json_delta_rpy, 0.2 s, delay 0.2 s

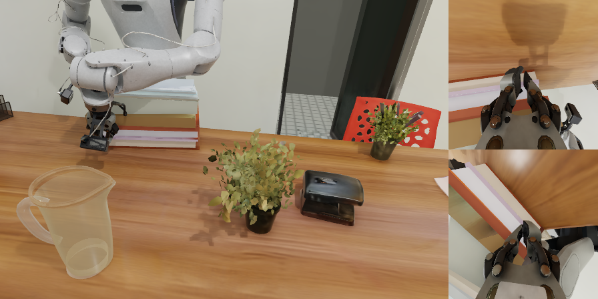R 173 -115 59, 30 52 -80, -58 -57 -59, 0. L 364 -21 42, -23 -19 -95, 19 -97 15, 0. Camera 1110 466 498, -86 -12 -50, -16 99 4

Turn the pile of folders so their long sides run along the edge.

{"right": {"position": {"x": -4.9, "y": 1.8, "z": -0.3}, "rotation": {"roll": 0.0, "pitch": 0.0, "yaw": -0.5}}, "left": {"position": {"x": -4.0, "y": 0.1, "z": 0.0}, "rotation": {"roll": -0.2, "pitch": -0.2, "yaw": -0.5}}}
